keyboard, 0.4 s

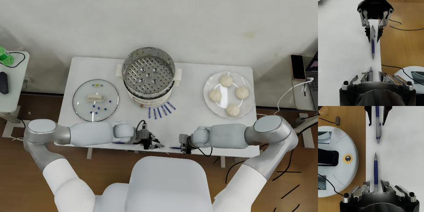R 148 1366 259, -25 97 1, 6 0 100, 26. L 15 1329 271, 57 82 -4, -6 0 -100, 26. Camera 1381, 1 93 35, 100 -1 0

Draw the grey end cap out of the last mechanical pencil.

R> d5 r12 j2 L> r1 w2
